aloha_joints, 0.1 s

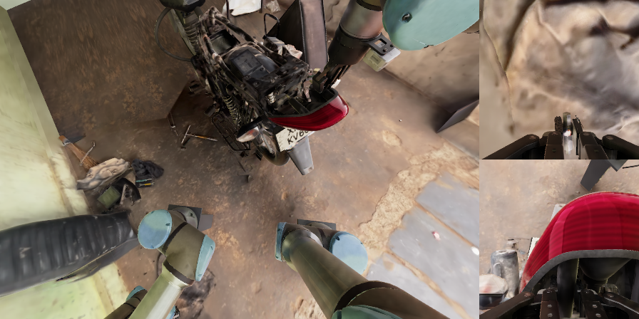R joints 88 -97 89 -83 -90 -44, 443 -182 841, 0 0 -100, -67 74 0, 20. L joints 245 -15 108 -184 -90 -44, -498 383 85, 0 0 -100, 34 -94 0, 14. Camera 77 3 1220, 32 8 -94, 11 -99 -5
[4.278, -0.260, 1.886, -3.209, -1.573, -0.773, 0.16, 1.538, -1.690, 1.554, -1.448, -1.579, -0.760, 0.23]

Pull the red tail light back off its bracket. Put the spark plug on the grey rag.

[4.301, -0.160, 1.791, -3.214, -1.574, -0.749, 0.00, 1.538, -1.690, 1.554, -1.448, -1.579, -0.760, 0.00]
